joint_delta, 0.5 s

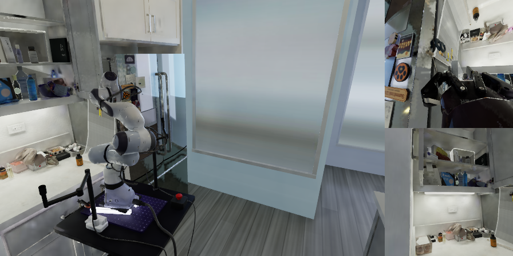R joints -26 -79 -12 -151 -15 131 -1, 240 -239 544, 70 -48 -53, 55 84 -2, 52. Camera -919 965 826, 35 -89 -31, -93 -37 0

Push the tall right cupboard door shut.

R516473606488554461576501
